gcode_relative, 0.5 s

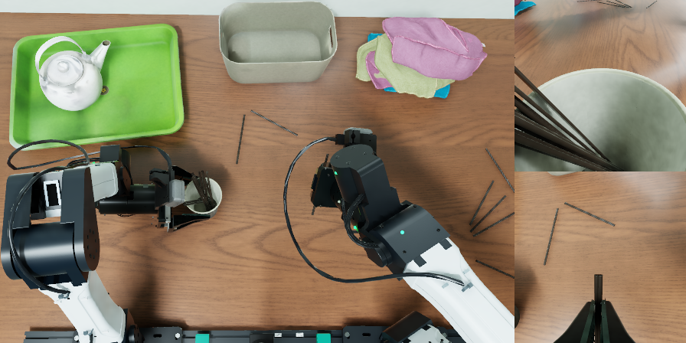R 297 -108 185, 66 18 -73, 0 -97 -25, 3. L 274 118 63, 6 -97 -23, -100 -6 0, 66. Camera 44 39 904, 33 -3 -94, -1 -100 3

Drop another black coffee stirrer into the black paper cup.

T1 G91 G1 X-3.0 Y72.3 Z10.9 A-2.2 B-8.2 C9.1 S0.0
T2 G91 G1 X0.0 Y0.0 Z0.0 A0.0 B0.0 C0.0 S65.5
